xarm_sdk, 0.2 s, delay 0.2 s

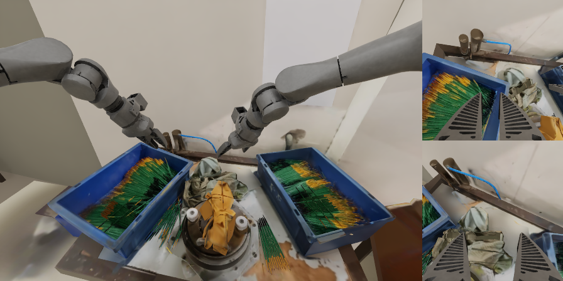R 477 -67 207, 50 18 -85, 33 -94 0, 110. L 458 226 252, 41 -31 -85, -20 -95 25, 35. Base. Camera -116 26 636, 85 -1 -53, 0 -100 2
right.set_servo_cartesian([477.4, -66.8, 207.0, -179.8, -32.1, 19.1])
right.set_gripper_position(781)
left.set_servo_cartesian([458.0, 226.2, 252.2, 163.6, -27.1, -4.4])
left.set_gripper_position(249)
base.move(0.0, 0.0, 0.0)

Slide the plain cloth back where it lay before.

right.set_servo_cartesian([479.0, -68.1, 208.7, -180.3, -32.4, 19.5])
right.set_gripper_position(779)
left.set_servo_cartesian([458.0, 226.2, 252.3, 163.7, -27.1, -4.4])
left.set_gripper_position(255)
base.move(-0.1, 0.0, 0.0)
